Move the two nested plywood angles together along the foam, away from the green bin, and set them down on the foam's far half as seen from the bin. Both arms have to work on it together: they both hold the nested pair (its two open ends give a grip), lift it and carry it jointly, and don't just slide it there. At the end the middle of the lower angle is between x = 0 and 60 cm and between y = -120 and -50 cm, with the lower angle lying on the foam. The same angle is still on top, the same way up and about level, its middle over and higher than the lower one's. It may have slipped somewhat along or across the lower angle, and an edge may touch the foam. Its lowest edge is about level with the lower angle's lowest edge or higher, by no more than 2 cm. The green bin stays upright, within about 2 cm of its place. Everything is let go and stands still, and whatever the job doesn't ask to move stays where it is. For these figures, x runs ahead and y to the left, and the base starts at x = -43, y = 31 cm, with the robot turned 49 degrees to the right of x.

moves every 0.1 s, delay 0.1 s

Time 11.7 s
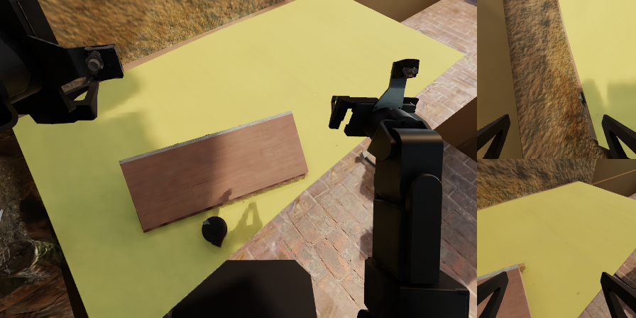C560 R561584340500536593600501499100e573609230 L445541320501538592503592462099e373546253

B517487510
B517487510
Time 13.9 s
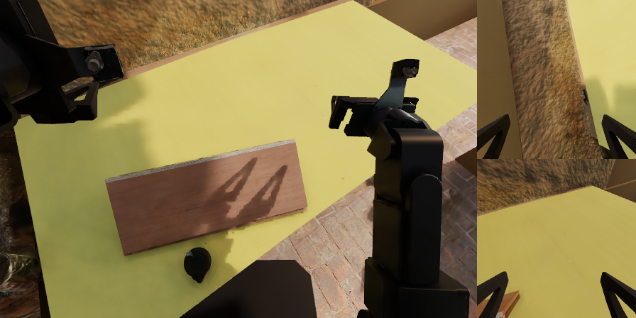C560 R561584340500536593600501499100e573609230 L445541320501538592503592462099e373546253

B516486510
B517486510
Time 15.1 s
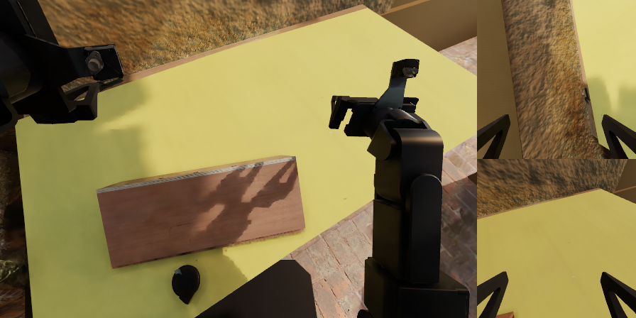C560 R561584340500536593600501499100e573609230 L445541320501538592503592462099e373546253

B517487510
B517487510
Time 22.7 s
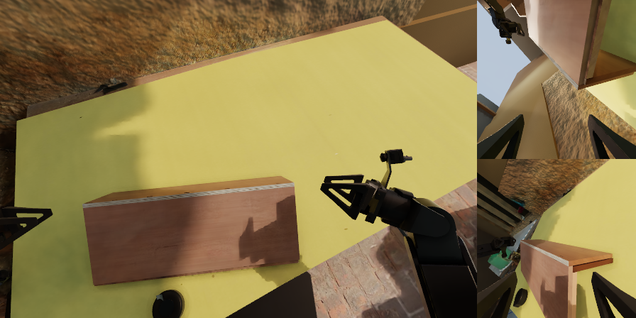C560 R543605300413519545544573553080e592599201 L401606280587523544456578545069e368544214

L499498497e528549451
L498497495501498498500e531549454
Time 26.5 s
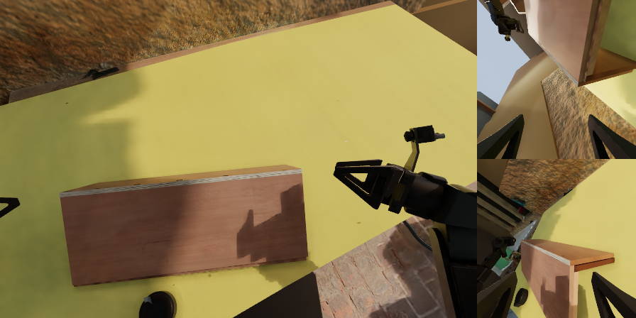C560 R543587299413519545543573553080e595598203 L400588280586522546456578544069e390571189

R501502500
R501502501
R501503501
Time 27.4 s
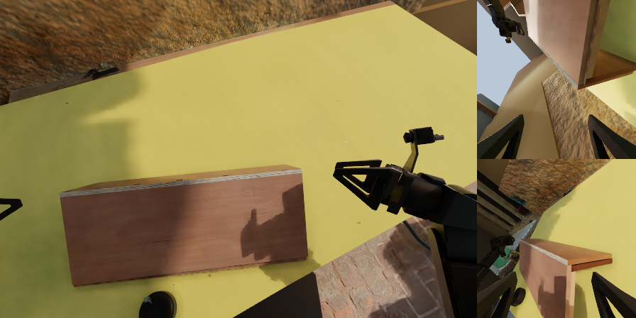C560 R543589300413519545544571555080e594598203 L401590280586521546456577546069e389571189

R490539497496501502500 L505537500496500500500
R489541495495501501500 L504534502
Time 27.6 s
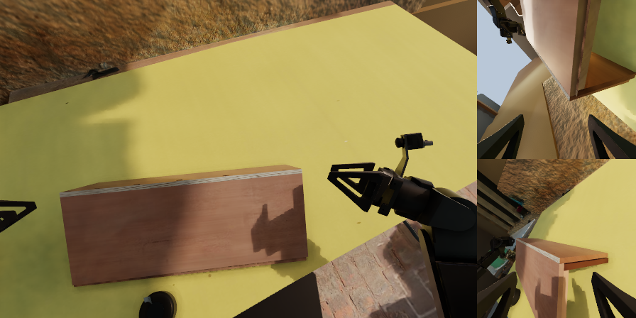C560 R542594300413518546544571556080e593599202 L403596279587522545456577546069e388570190

R485538493495500501500 L510530504e499506510
R480535493496500501500 L516528507e498505510
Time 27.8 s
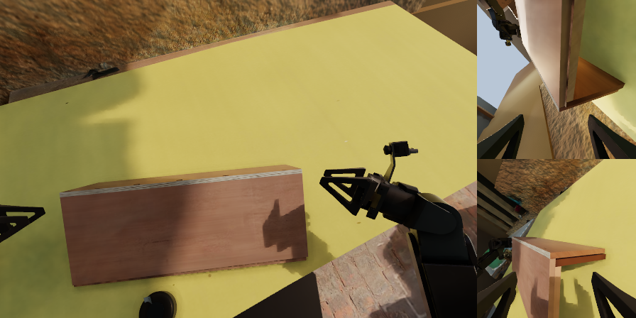C560 R540600300413518546544571555080e590600202 L404601280586523546456577545069e389571191

R474528493496500501500 L520525502497501500500
R472521491496500502500 L518516504
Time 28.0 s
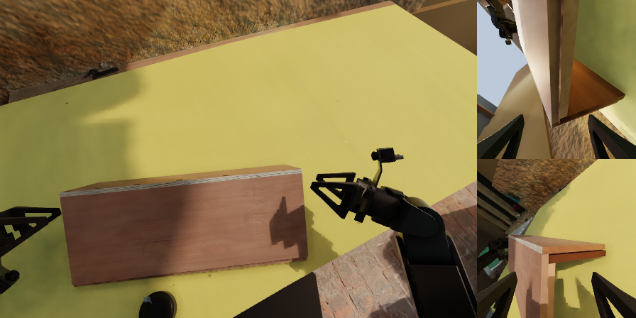C560 R537604300413519546545571555080e587601201 L408606280586523545456578544069e389572192

R479514492497500501500 L514507505e498500504
R482511492497500501500 L517503505e495497504
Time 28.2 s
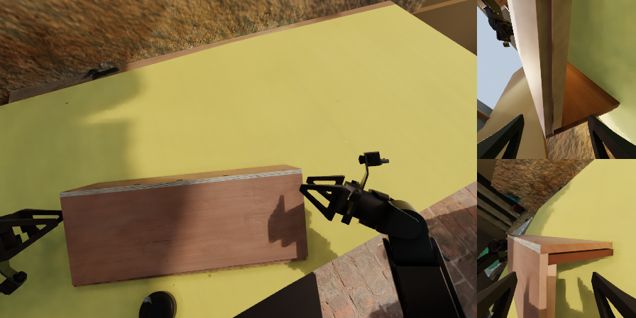C560 R532606299413518546544572554080e583602201 L410608281585523547455579543069e389572192

R483510493 L516504501499503501500
R481508492 L514502501
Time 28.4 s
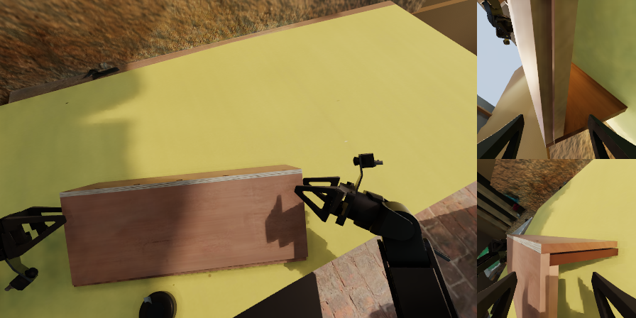C560 R530607299413518547544572554080e581602201 L412608282586522547456578544069e388572193

R484507492 L513504499
R487506492 L511504499
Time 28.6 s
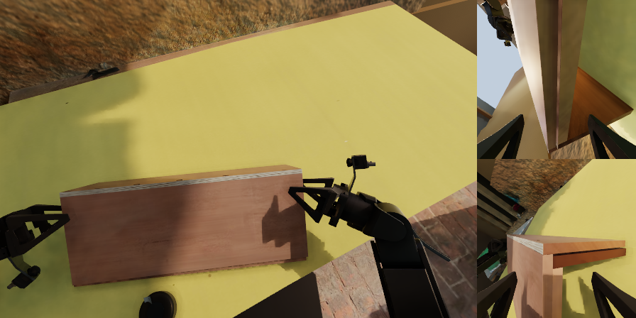C560 R528608299413518547544572553080e579603200 L414608282586523546455578544069e388572193

R488505493 L511504499
R487504493 L511504499e502503499
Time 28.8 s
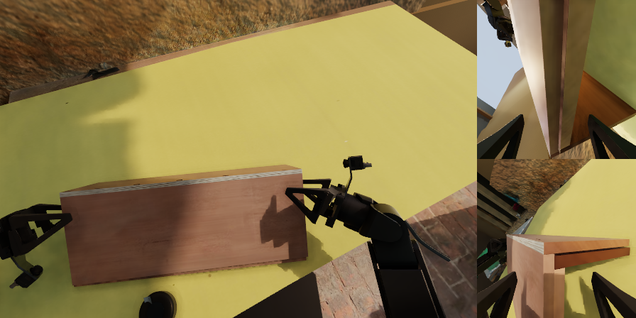C560 R526608299413519547544572553080e578603200 L415608283586523546455578544069e389572193

R487503493 L511504499e502503499
R487502492 L511505498
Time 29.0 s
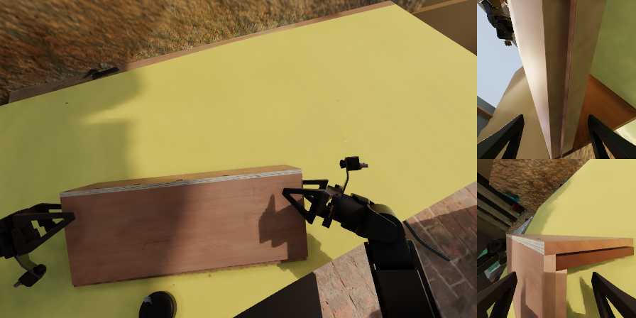C560 R525609298413519546544573553080e577603200 L417608283586523546456578544069e389572193

R489502493 L508504499
R492502493499499500460 L507504499500501499460
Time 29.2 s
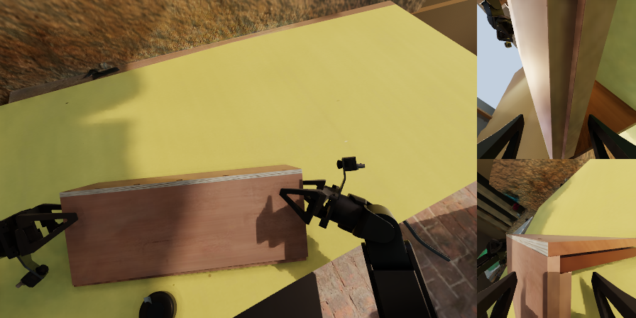C560 R523609298413519546544573553080e576604200 L418608283586523546456578544069e389572193

R494502494499499500460 L505505499500500499460
R495502494499499500460 L504504499500500500460
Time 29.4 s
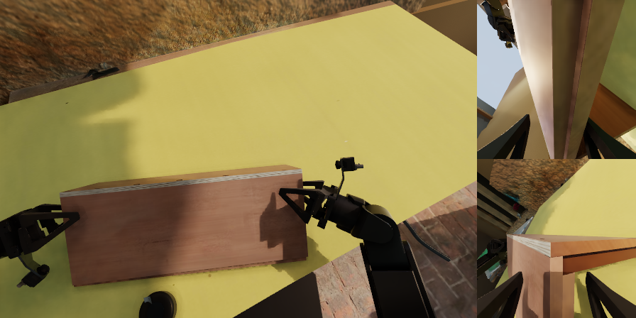C560 R523609298413518546544573553057e575604200 L418608283586523546456578544045e389572193

R496504495499500500460 L503504499500500500465
R497505495498500500461 L504502499501500500470
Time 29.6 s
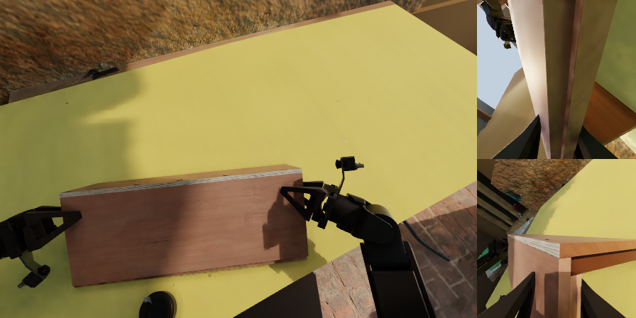C560 R522608298413518546543572554040e575604200 L418608283586523546456578544031e389573193

R497506495498500500461 L504502499501500500470
R497506495498500500461 L504502499500500500470
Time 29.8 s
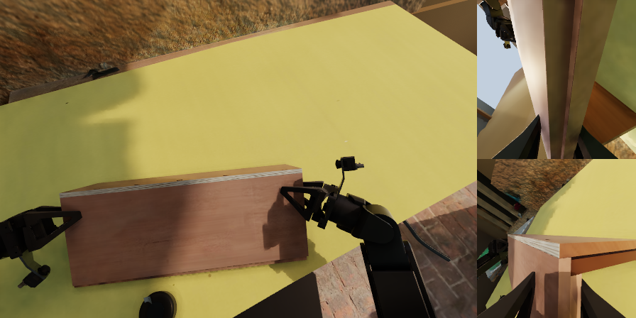C560 R522608298413518546543572554040e575604200 L418608283586523546456578544031e389573193

R497506495 L504502499
R497506495 L504502499
R497505495 L504502499
R497506495 L504502499
R497506495 L504502499
R497506495 L504502499
R497505495 L504502499
R497506495 L504502499
R497506495 L504502499
R497506495 L504502499
R497506495 L504502499
R497505495 L504502499
R497506495 L504502499
R498498496 L505495500
R499491496 L506487501
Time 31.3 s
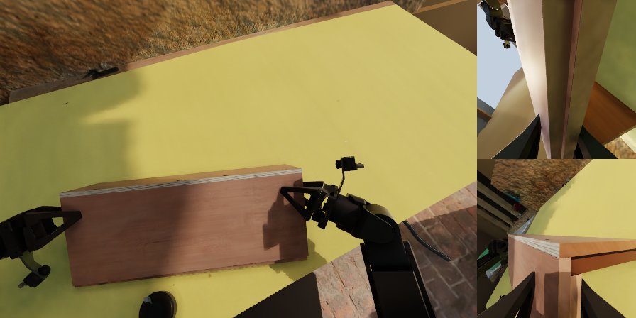C560 R522608298413518546544573553040e575604200 L418608283586523546455578544031e389573192

R506482499 L513478506501502499490
R511473502502501500490 L519470512503503499490
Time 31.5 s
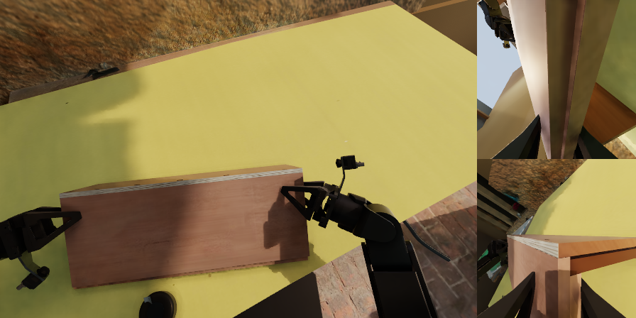C560 R523607298413520546544575550040e576604199 L419608282585524546455579541031e389572191

R519468507504502500490 L526466519504505500490
R522464510506502500490 L531463524506505500490
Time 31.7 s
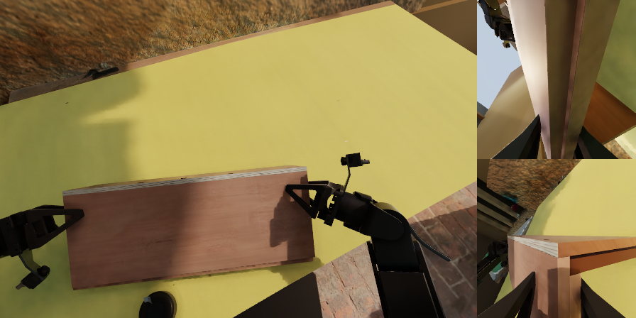C560 R526606298414522546544577546039e577603199 L421606283586526545456581538031e389571191

R518466510508502500490 L527466524507505499490
R519466513509501499490 L528468526508505499490
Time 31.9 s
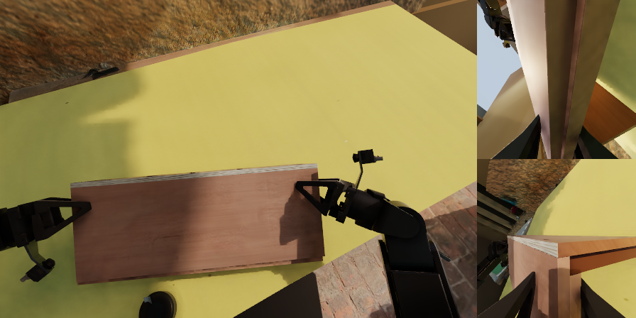C560 R531603299415523547545577545039e580603199 L426603286587526543456581539031e388571193

R523469516508501499490 L531470528507504499490
R527467517508502499490 L536469531508505499490
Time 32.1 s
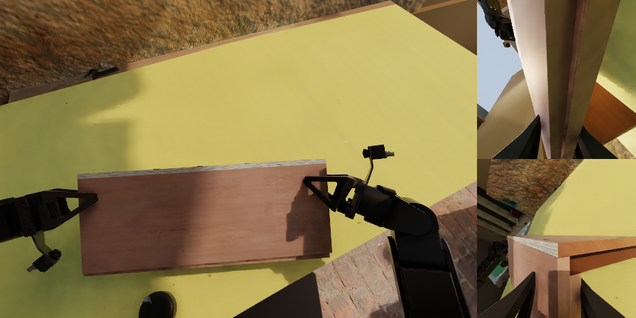C560 R535601301416522549546577544039e582602201 L430600290587526541457581540031e387572196

R515473512508501499490 L525473522507504499490
R515475512508501499490 L523476521507504499490
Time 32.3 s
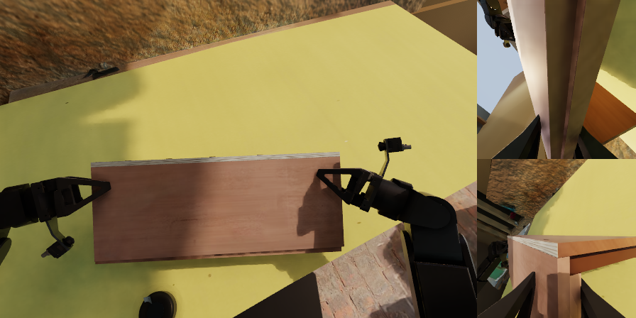C560 R540598303417522551547577543039e585602202 L435598295588526540458581541031e387574200

R521476513507501499490 L529478523506504499490
R528475517507501499490 L537474530507505499490
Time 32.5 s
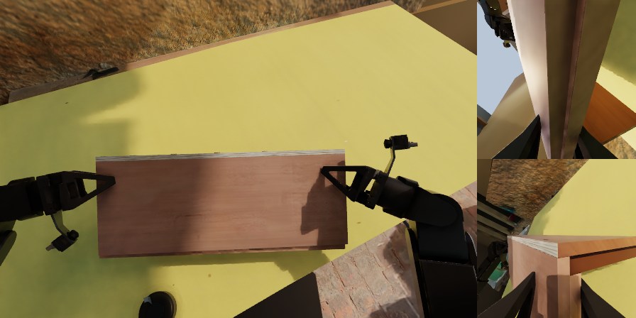C560 R543598305417522552547577543039e587601203 L438597298589526538458581542031e387576203

R517476514507500499490 L527477522507504499490
R516479513507501499490 L525479520506503499490
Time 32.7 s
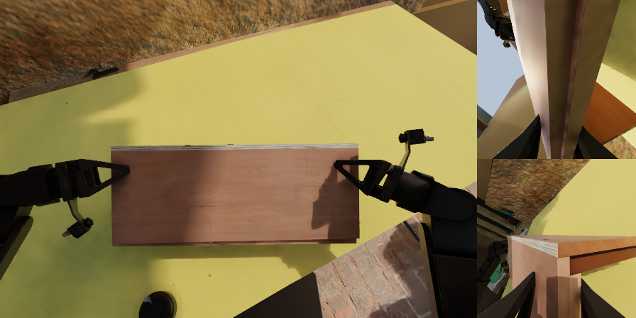C560 R549596307418522554548577542039e590601205 L444595302589525537459580543031e388578208

R521481513506501499490 L530482523505504499490
R529480516506502499490 L538480529506505499490
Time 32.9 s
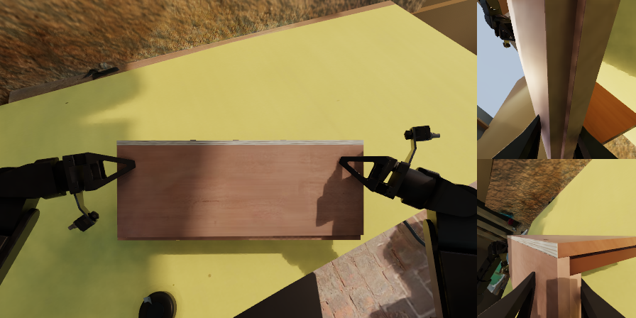C560 R552596309419522554549577541039e592600206 L447595305590526536459580543031e389580212

R518478514508500498490 L527479522507503498490
R516480514507500499490 L525481521506503498490e513514526
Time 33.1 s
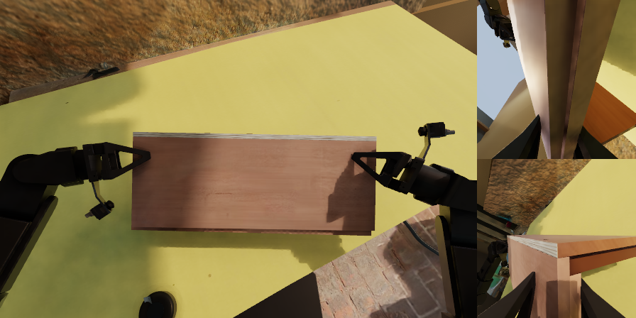C560 R558595311420522556550577541039e594599207 L453594310591526534460580545031e391583218

R520483514506501499490 L529485523504504499490
R528482517506502498490 L537483530505504498490
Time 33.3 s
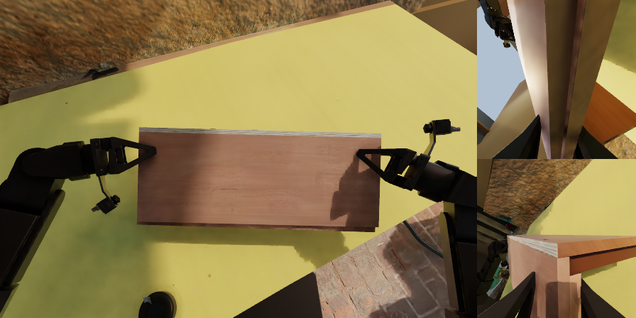C560 R562595313421522557550577540039e596599209 L456594313591526533461580545031e393585222

R517481514507500498490 L526483522506503498490
R517483514506501498490 L525485521505503498490
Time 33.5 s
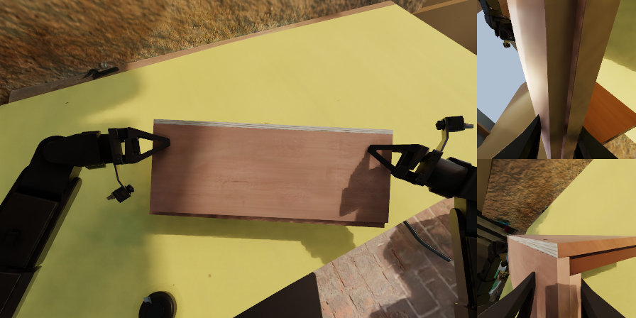C560 R567594315422521559551577539039e598598210 L462593317592526531462580547031e395588228

R521486514505501499490 L529488524504503499490
R528485517506502498490 L537486529505504498490
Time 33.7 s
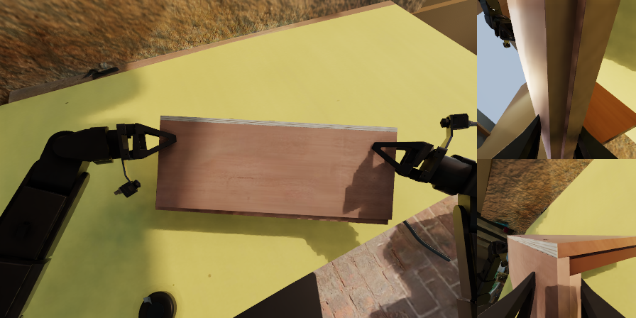C560 R570595317423522560551577538039e600597212 L465594320592526530462580547031e398590232

R519482515507501498490 L528484522505503498490
R517485514506501498490 L525486522505503498490
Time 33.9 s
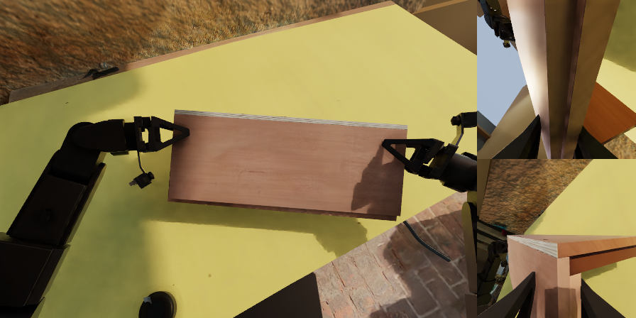C560 R576595319424522561552577538039e602596213 L471594324592526528463580548031e401592237

R521487515506501498490 L529488524504503498490
R528487518505501498490 L538488530504504498490
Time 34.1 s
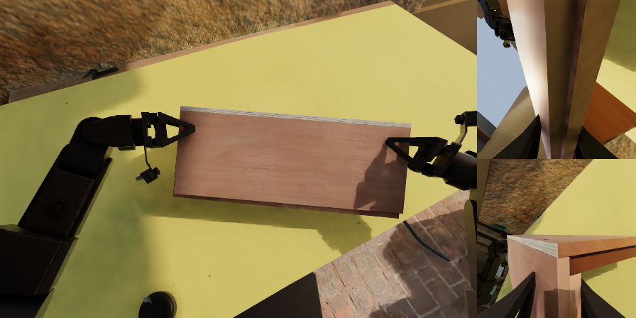C560 R579596320425521562552577537039e603596215 L474595327593526527464580548031e403593241

R519483515506501498490 L529485523505503498490
R517485515506501498490 L527486523505503498490
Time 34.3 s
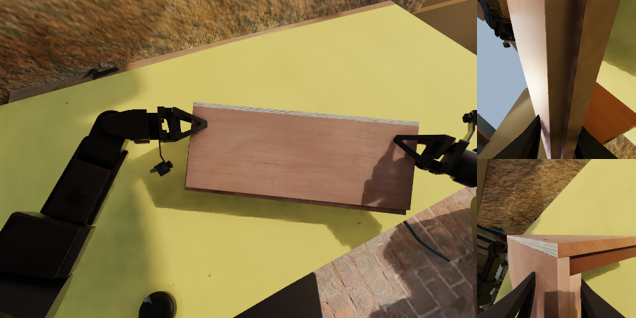C560 R585596323426522563553577536039e605595217 L480596331593526525465580549031e407594247

R520488515506501498490e513493515 L529489524504504498490
R527490518505502498490e516491518 L537491529504504498490
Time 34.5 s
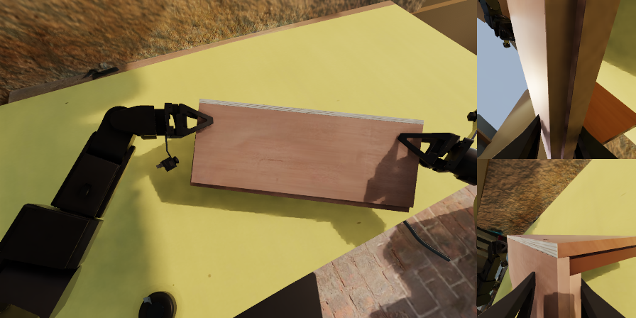C560 R588597324427522565554576536039e606594218 L483597334594526524465580549031e410594251

R528489519506501498490 L537490530504504498490e532501537
R526492520506501498490 L535492529504504498490
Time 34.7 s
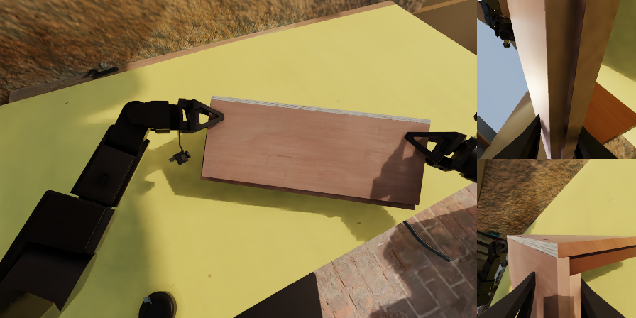C560 R594598327428522566555576535039e609593220 L489598339594525522467580550031e415595256

R521492517505501498490 L529492526503503498490
R521493517505501498490 L529495525503503498490
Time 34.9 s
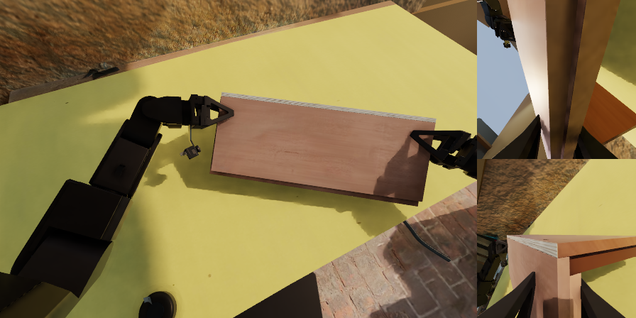C560 R599601329429521567555576534039e610592223 L494600343595525520468580551031e420595261

R522495517505501498490 L531496526504503498490
R517492516504501498490 L525492522503502498490
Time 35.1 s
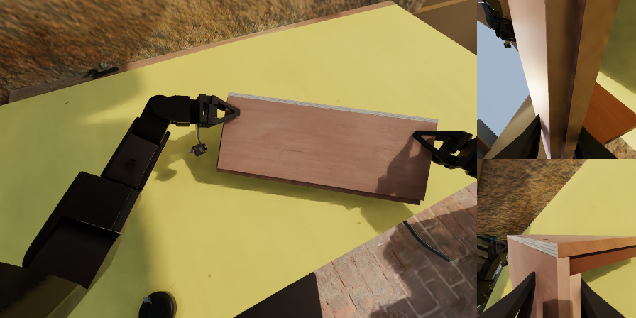C560 R603603330430521568556576533039e611591225 L498603346595525519469580552031e423595265

R514493514505500498490 L522493519504502498490
R511494514506500498490 L519494519505502498490
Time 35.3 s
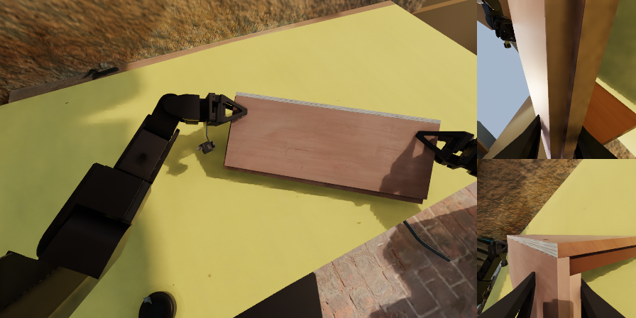C560 R606605332431522569556576532039e612591228 L502605348595525518470580552031e426594269

R512495514504501499490 L520494519503502499490
R510493513504501498490 L517492516503501499490
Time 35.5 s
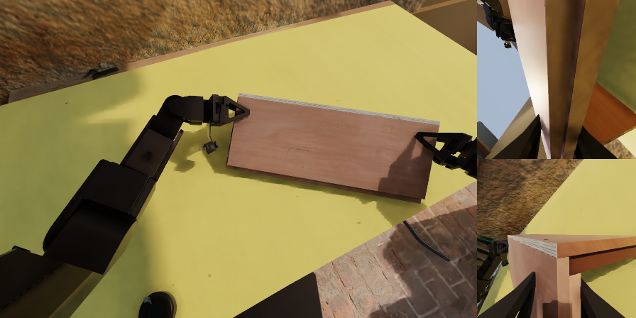C560 R608607333431521569556576533039e612590230 L504607350596524517471580553031e428594271

R507497510504500498490e507494512 L515495513503501499490
R506500509503500499490e506494511 L513497511
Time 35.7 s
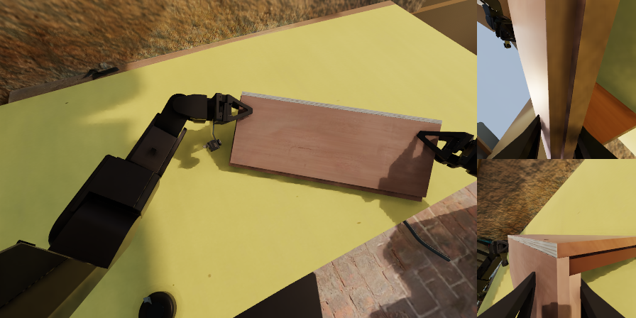C560 R609607334432520570557575534039e613590231 L505608352596524517471579554031e430593273

R506501508 L513498510
R503500506 L511498508
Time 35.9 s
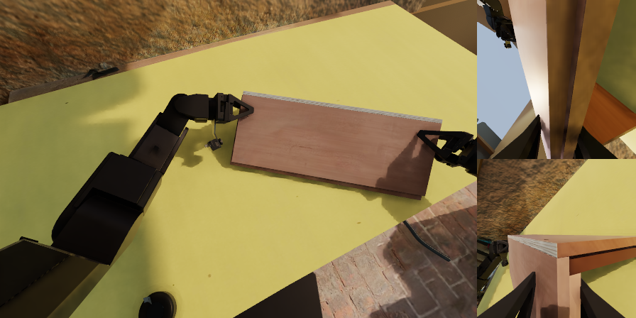C560 R610607335432519571557574535039e613589232 L506608353596523517472579555031e431593274

R502503505 L510500506
R501506504 L510502505
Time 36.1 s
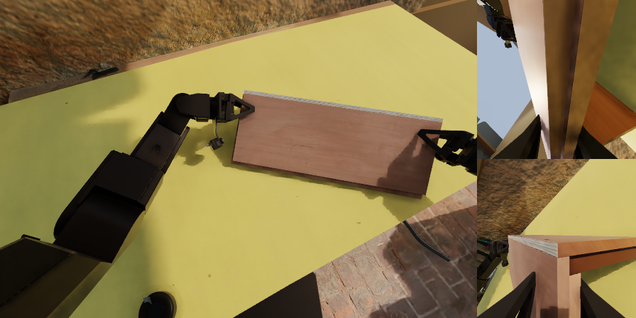C560 R611607336432518571557574536039e614589233 L507608354596522517472578555031e431592275

R501509504 L510505505
R501511503 L509508504
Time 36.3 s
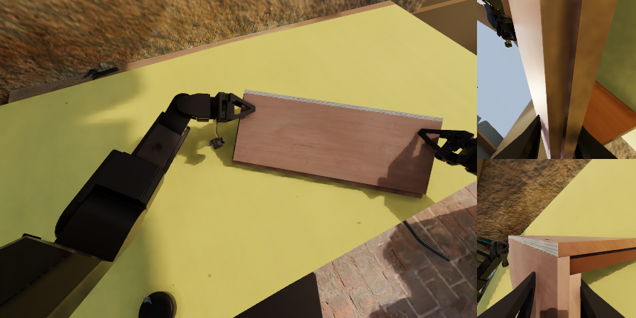C560 R611607336432517571557573537039e614589234 L507608354596521517473578556030e432592275

R500511501 L508508503
R500511500497500499490 L507508501
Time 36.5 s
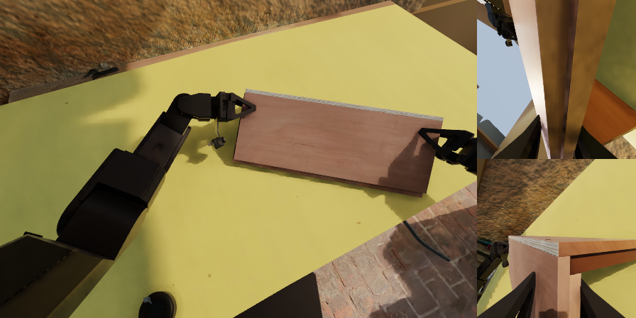C560 R611607337432516572557573537039e614589235 L507608355596520517473578557030e432592276

R499511499497499499490 L506508500
R499510499497499499490 L507508500
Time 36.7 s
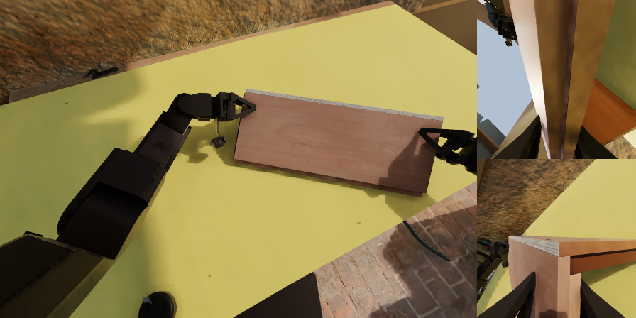C560 R612607337432516572557573538039e614589235 L508608355596520517473578557030e432592276

R499511500497499499490 L506508500498501502490
R499510500497499499490 L506508500498501502490
R500511500496499499490 L506508500498501502490
R499510499496499499490 L506507501
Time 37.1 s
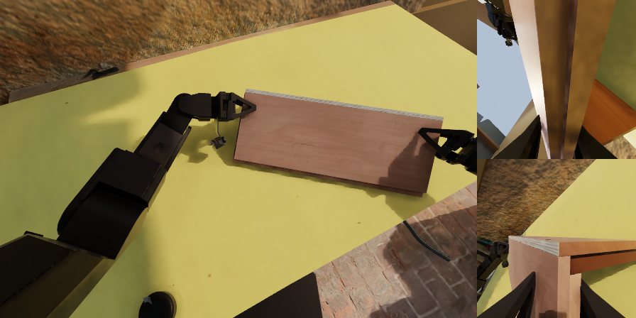C560 R612607337432516572557573538039e614589235 L508608355596520517473578557030e432592276

R499510499497499499490 L506507501
R498511499497499499490 L506507501
R499511499497499499490 L506507501
R499511499496499499490 L506507501
R499511499496500499490 L506507500
R499510499497499499490 L506507501
R499509500497499499490 L506507500
R499509500497499499490 L506507500
R499510499497499499490 L506507500
R500508500497499499540 L504507500498501502538
R500507501496499499540 L501506500498501502538
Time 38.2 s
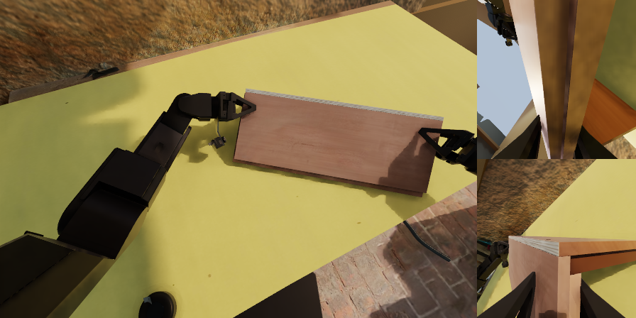C560 R612607337432516572558572538040e614589235 L508608355596520517473578557032e433592276

R499506501497499499540 L501505501498501502534
R501499502500500500522 L499502503499500501514
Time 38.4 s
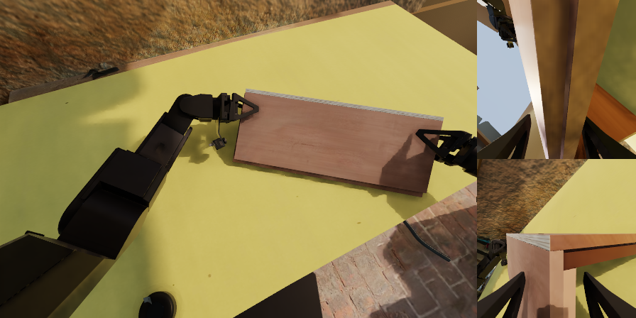C560 R611610337432519571558573536070e614589235 L508609354596521516473578556060e433592276

R508499501500500500506 L492502505
R516499499 L485502507
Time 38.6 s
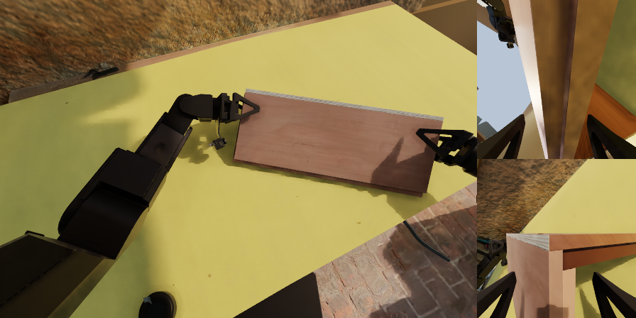C560 R611610336432519570558573536083e614589235 L508609354596522516473578556067e433592276

R529497498 L475501510
R536496498 L467499514
